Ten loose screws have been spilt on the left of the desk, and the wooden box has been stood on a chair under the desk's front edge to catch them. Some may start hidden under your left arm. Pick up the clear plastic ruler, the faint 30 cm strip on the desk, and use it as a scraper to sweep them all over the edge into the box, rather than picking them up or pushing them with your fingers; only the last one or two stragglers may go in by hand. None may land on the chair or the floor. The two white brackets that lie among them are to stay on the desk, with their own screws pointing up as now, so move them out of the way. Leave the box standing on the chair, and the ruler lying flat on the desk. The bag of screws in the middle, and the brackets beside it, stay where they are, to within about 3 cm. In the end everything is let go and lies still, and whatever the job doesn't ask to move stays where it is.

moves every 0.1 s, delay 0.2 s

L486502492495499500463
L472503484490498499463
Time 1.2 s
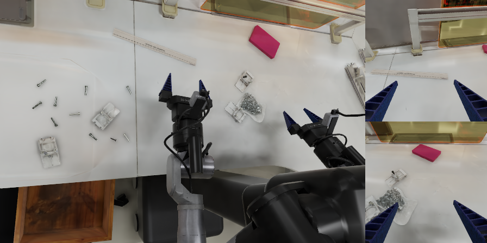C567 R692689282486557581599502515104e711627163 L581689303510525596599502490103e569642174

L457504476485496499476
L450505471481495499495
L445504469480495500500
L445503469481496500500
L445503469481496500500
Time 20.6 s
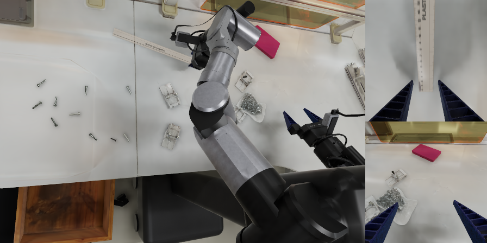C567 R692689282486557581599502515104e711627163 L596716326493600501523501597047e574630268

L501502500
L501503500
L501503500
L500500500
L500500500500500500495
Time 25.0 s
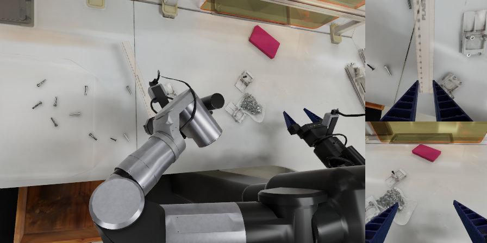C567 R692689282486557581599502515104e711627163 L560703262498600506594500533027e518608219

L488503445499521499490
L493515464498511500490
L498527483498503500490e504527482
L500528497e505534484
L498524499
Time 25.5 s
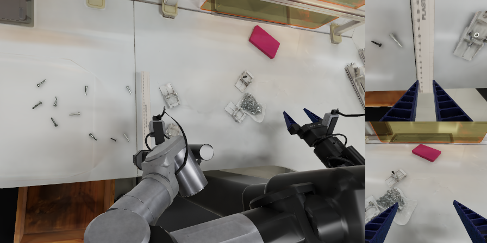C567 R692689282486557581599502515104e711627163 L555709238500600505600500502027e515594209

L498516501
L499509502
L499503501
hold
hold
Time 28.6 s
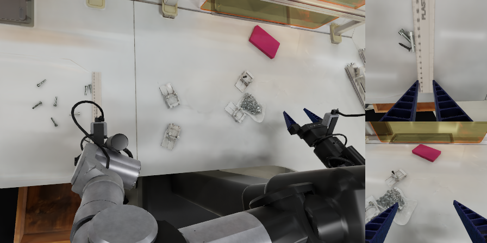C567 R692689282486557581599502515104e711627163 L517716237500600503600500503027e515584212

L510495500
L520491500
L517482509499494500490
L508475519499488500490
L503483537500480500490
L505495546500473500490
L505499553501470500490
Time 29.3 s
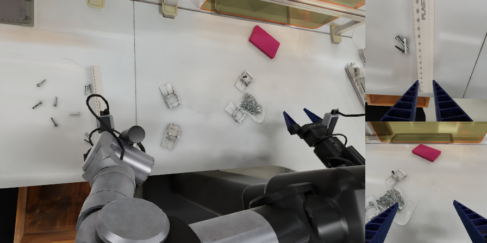C567 R692689282486557581599502515104e711627163 L523708244499600501598500522027e515582216

L505499554501471500490
L505499554501471500490
L505499553500470500490
L504498553500470500490
L505498553501470500490
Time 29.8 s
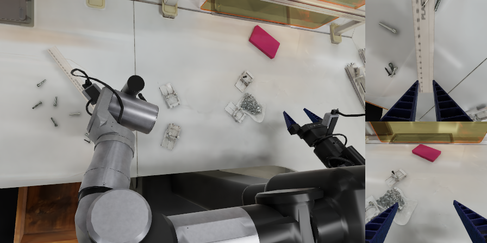C567 R692689282486557581599502515104e711627163 L526709267499600500575501566027e516597219

L505499551500470500490
L505500550500470500490
L504499551500470500490
L504499550500470500490
L503505540500476500490
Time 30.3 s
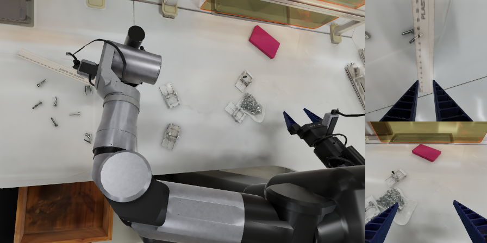C567 R692689282486557581599502515104e711627163 L530708296500600500523501597027e524613235

L502510529500483500490
L499516512499491500490
L498519504
L497515499
L499509499
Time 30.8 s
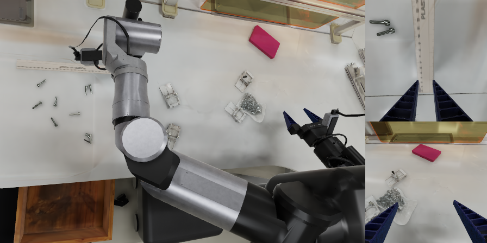C567 R692689282486557581599502515104e711627163 L531714308500600500498500600027e533620248

L499504499
L499502499
hold
hold
hold
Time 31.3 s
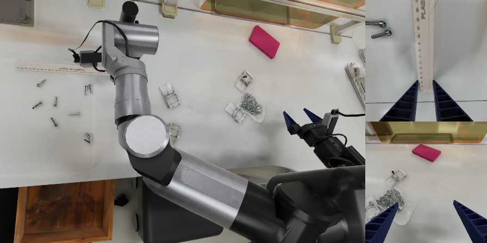C567 R692689282486557581599502515104e711627163 L531716308500600499497501600027e534621248

hold
L501500488
L502500477
L501501470
L502500471
L502500471
L502500471
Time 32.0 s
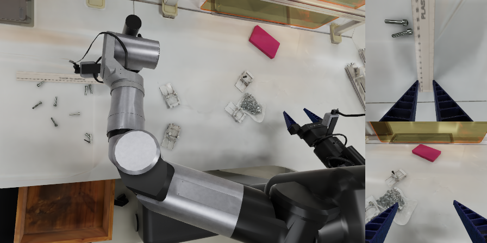C567 R692689282486557581599502515104e711627163 L531716300500600499497501600027e529620240

L502500471
L502500471
L503500471
L502499471
L501499471
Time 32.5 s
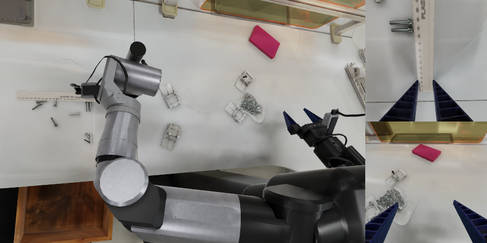C567 R692689282486557581599502515104e711627163 L532716286500600500497500600027e523616228

L501500471
L502500470
L502500470
L502499470
L502499470
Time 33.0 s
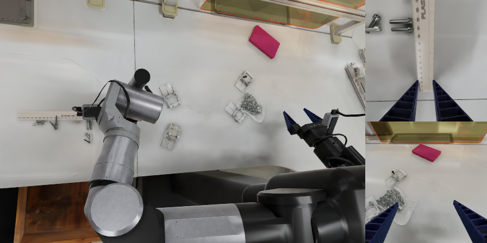C567 R692689282486557581599502515104e711627163 L533716271500600500497500600027e519610217

L502500471500500499490e497489480
L501500471e498489480
L501500470
L502499470
L502499470
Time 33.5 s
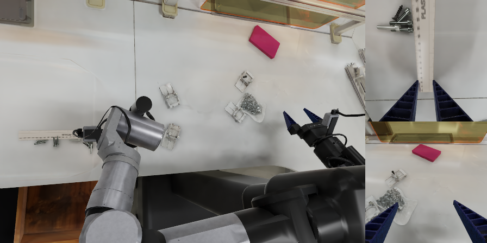C567 R692689282486557581599502515104e711627163 L534716257501600500497500600027e517604208

L502499471
L502500470
L502500470
L502500471
L502499473
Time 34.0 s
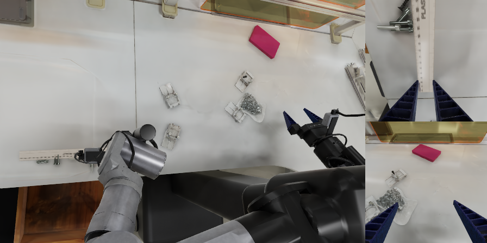C567 R692689282486557581599502515104e711627163 L535716242501600500497500600027e516596202

L502499477
L501499479
L501499480
L501500480
L501500481
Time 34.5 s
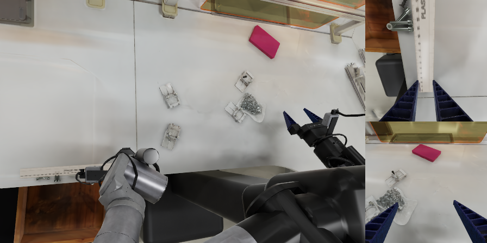C567 R692689282486557581599502515104e711627163 L536716230501600500497500600027e517591196

L502500482
L502499489
L501499496
hold
Le501501496
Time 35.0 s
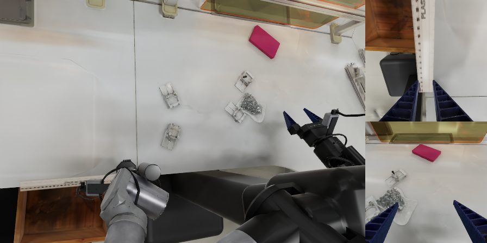C567 R692689282486557581599502515104e711627163 L537716223501600500497500600027e518589193

Le501501496
hold
hold
hold
hold
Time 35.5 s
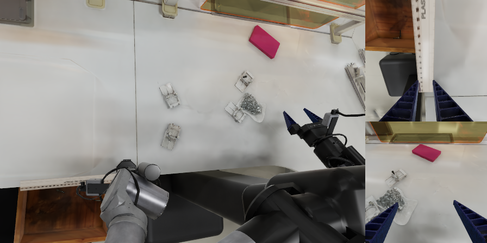C567 R692689282486557581599502515104e711627163 L537716223501600500497500600027e518589192

hold
hold
hold
L500495512
L500490523
L498494534
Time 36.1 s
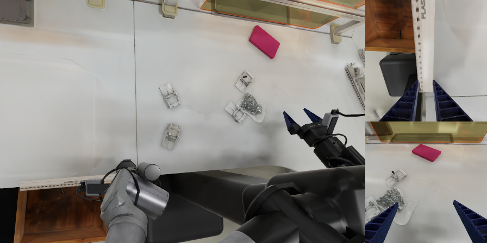C567 R692689282486557581599502515104e711627163 L537715224501600499496501600027e518589194

L499502534
L498506530
L499507527
L498504515500500499520
L499501506500500499520
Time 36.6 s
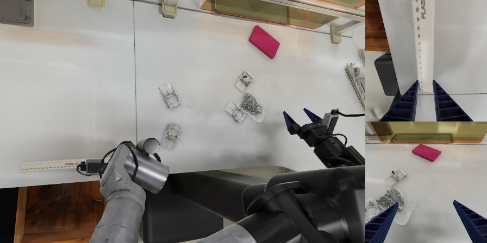C567 R692689282486557581599502515104e711627163 L537716239501600499497501600027e517593199

L498501501500500501514
hold
hold
hold
hold
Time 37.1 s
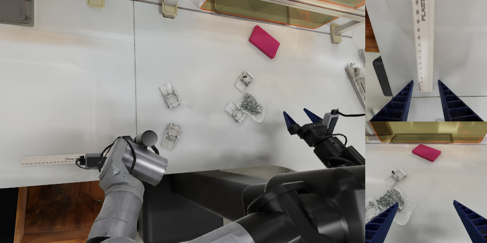C567 R692689282486557581599502515104e711627163 L536716240501600499497501600046e516594201

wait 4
L500488500
L500477500
L500468500
L501464499
L502471499
L502480497
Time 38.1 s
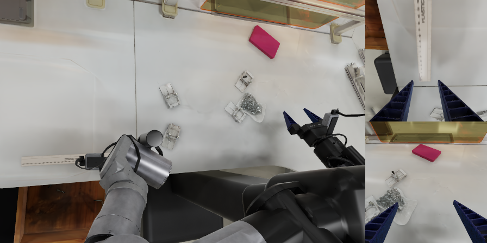C567 R692689282486557581599502515104e711627163 L536704241501600500496500600046e516583204

L500489497
L500496499
hold
hold
hold
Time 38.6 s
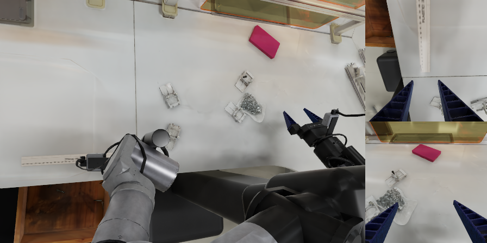C567 R692689282486557581599502515104e711627163 L536699240501600500497500600046e517575205

hold
hold
hold
hold
hold
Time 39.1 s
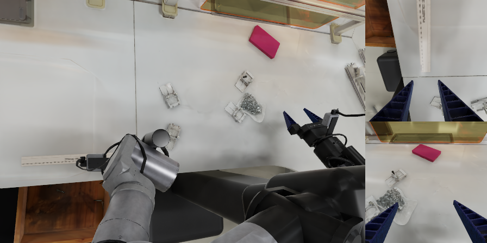C567 R692689282486557581599502515104e711627163 L536699240501600499497501600046e517575205

hold
hold
hold
hold
hold
